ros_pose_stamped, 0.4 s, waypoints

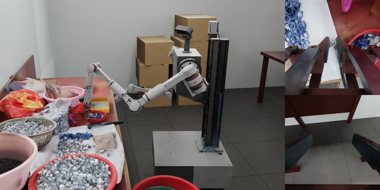R 723 -398 -193, 77 0 -63, 0 -100 0, 77. L 729 380 88, 14 -1 -99, 0 -100 1, 15. Base. Head 32 38. Camera 373 2164 880, 0 -94 -34, -100 0 0
right_pose: {position: {x: 0.7230, y: -0.3984, z: -0.1928}, orientation: {x: -0.904, y: 0.000, z: -0.429, w: 0.001}}
right_gripper: {position: 0.0775}
left_pose: {position: {x: 0.7292, y: 0.3797, z: 0.0875}, orientation: {x: 0.997, y: 0.001, z: 0.072, w: 0.005}}
left_gripper: {position: 0.0150}
base: {forward: 0.0000, left: 0.0000, turn_left: 0.000}
head: {pan: 0.557, tilt: 0.661}

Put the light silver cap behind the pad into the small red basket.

right_pose: {position: {x: 0.7229, y: -0.3985, z: -0.1927}, orientation: {x: -0.903, y: 0.000, z: -0.429, w: 0.001}}
left_pose: {position: {x: 0.7286, y: 0.2660, z: 0.0775}, orientation: {x: 0.986, y: -0.130, z: 0.104, w: 0.024}}
left_gripper: {position: 0.0000}
base: {forward: 0.0000, left: -0.0001, turn_left: -0.009}
head: {pan: 0.555, tilt: 0.661}
